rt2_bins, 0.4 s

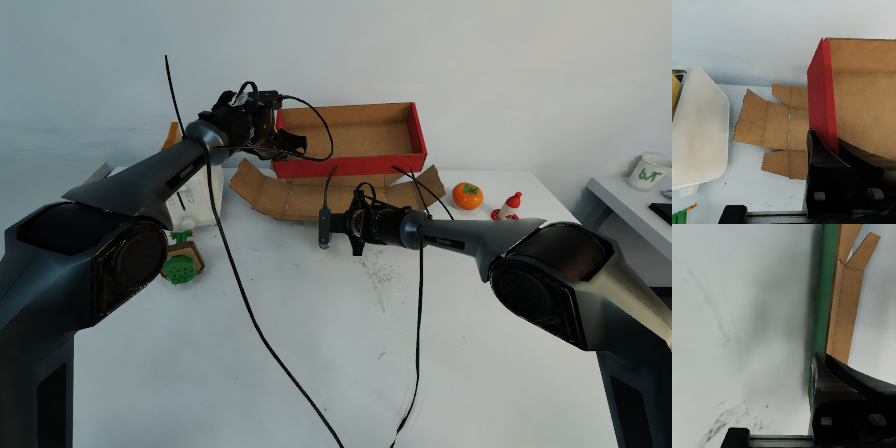R 529 -22 42, 75 11 -65, 66 -1 75, 4. L 592 147 196, 74 -5 -67, 0 -100 7, 8. Camera 15 32 512, 73 -2 -68, -1 -100 2

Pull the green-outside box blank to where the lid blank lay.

0 128 128 128 128 129 128 255 128 128 128 128 128 128 255
